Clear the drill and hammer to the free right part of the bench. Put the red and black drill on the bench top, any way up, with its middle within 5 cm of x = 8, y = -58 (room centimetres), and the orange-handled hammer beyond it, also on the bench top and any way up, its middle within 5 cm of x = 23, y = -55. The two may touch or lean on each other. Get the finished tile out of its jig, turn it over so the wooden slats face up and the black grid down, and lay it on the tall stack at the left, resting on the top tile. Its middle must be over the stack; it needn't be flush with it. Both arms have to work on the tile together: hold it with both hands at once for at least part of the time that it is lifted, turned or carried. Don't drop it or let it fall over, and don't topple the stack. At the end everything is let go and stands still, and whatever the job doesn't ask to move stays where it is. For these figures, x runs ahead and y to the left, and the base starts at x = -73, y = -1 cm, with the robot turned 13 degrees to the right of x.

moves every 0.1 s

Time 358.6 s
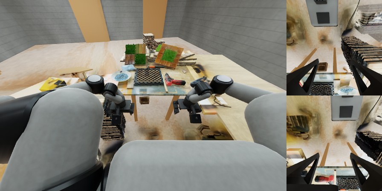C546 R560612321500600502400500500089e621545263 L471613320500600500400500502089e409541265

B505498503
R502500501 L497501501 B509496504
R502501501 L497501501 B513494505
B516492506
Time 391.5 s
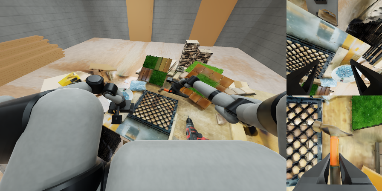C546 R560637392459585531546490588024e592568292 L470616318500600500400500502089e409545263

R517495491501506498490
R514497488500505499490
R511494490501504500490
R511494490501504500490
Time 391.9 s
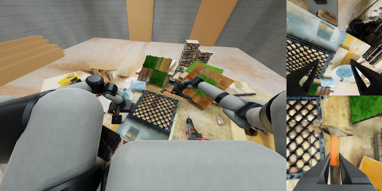C546 R565636387461586533551490586024e598567287 L470616318500600500400500502089e409545263

R510495493500504499490
R511497493500504499490
R510498492501505500490
R512499490501505500490
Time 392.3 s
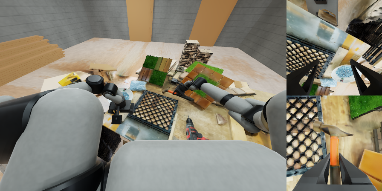C546 R567636383462586534555491583024e602567283 L470616318500600500400500502089e409545263

R514499490501506499490
R515496491501506499490
R514495492501505499490
R514496492501505499490
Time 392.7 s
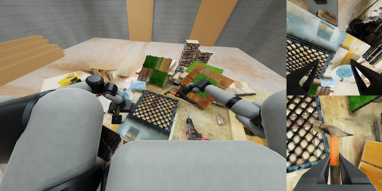C546 R571636378465586536560491580024e606567279 L470616318500600500400500502089e409545263

R514497491501506499490
R514497491501506500490
R514497491501505500490
R515497491501506499490
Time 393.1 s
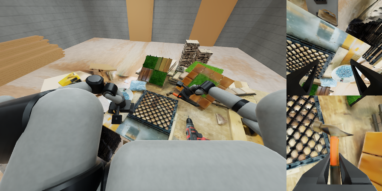C546 R575636374467586539565491576024e609566274 L470616318500600500400500502089e409545263

R514496490501506499490
R513497490501505499490
R514497490501505499490
R514497490501505499490
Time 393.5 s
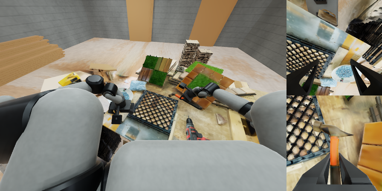C546 R579636369469586541569491571024e612565270 L470616318500600500400500502089e409545263

R514497490501505499490
R514498490501506499490e507500488
R514498490500506499490e506499489
R512499489500505499490
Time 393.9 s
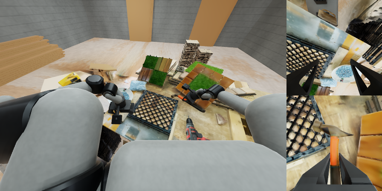C546 R583636365472586543574491567024e615564265 L470616318500600500400500502089e409545263

R512499489500505499490
R514497490501505498490
R514497490501505498490
R513498489500505499490
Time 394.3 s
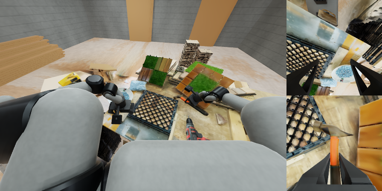C546 R587636360475586544578491562024e618562262 L470616318500600500400500502089e409545263

R513498490500505499490
R512497491501504499490
R512497491502504499490
R512498491501505499490
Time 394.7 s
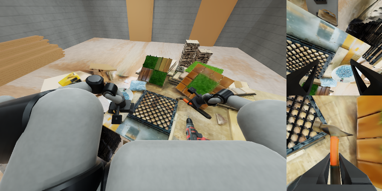C546 R591636355478586545582491557024e620558258 L470616318500600500400500502089e409545263

R512499490501505499490
R511498491502504499490
R512498491501504499490
R512499491501505498490
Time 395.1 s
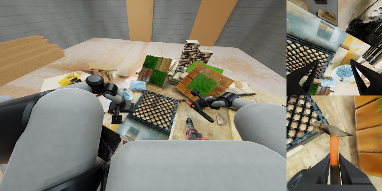C546 R595637351481586546585491552024e621554256 L470616318500600500400500502089e409545263

R508502496501503498490
R505506498501502499490
R503507499
R503508500
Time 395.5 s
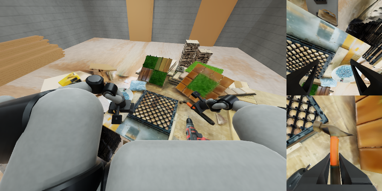C546 R596640349482587547586491550024e622554255 L470616318500600500400500502089e409545263

R503507501501502499490
R502506500
R502506499
R502506500
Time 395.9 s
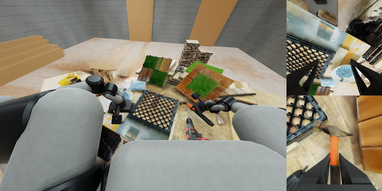C546 R597643348483587547587491549024e621556255 L470616318500600500400500502089e409545263

R501505501
R499504502
R499505502
R499505501
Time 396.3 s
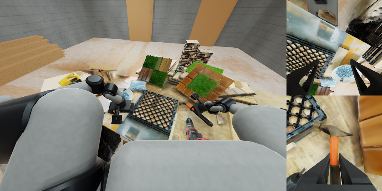C546 R597645349483586548587490549024e621558255 L470616318500600500400500502089e409545263

R500504500
R500504500
R500505501
R499505500
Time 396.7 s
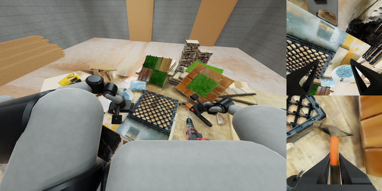C546 R597647349483586548587490548024e620560255 L470616318500600500400500502089e409545263

R499505500
R500504500
R499505500
R500505499
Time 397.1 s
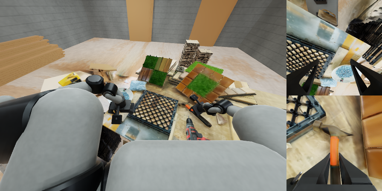C546 R597648349483586548587490548024e620562255 L470616318500600500400500502089e409545263

R499503499
hold
hold
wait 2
R500500500500501500527 L502501504500502499500
